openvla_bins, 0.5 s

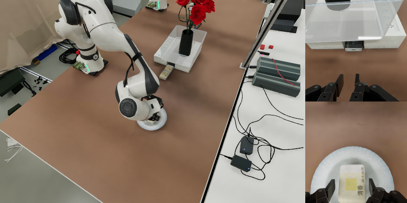R -8 75 941, 25 13 96, 88 37 -28, 68. L 323 -596 1399, -29 91 30, -88 -37 28, 28. Camera 872, -2 -58 -81

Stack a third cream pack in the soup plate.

134 71 111 128 128 128 195 128 128 128 128 128 128 81
